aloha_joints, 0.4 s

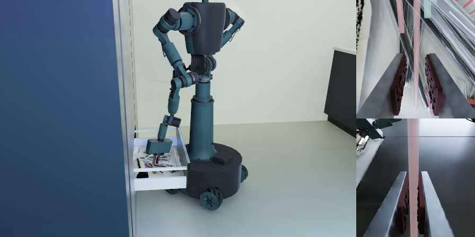R joints 123 -125 131 52 32 -109 -22, 305 1 418, -28 96 0, -1 0 100, 5. L joints -47 -79 115 -71 45 31 -44, 94 468 51, 17 16 -97, -35 -91 -21, 15. Base. Camera -984 1768 943, 54 -77 -34, -82 -57 0
[-0.824, -1.370, 2.013, -1.246, 0.788, 0.549, -0.772, 0.17, 2.155, -2.178, 2.294, 0.908, 0.560, -1.910, -0.381, 0.06, 0.000, 0.000, 0.000]

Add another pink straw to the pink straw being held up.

[-0.844, -1.373, 2.016, -1.213, 0.785, 0.538, -0.773, 0.18, 2.155, -2.178, 2.294, 0.908, 0.560, -1.910, -0.381, 0.04, 0.000, 0.000, -0.001]
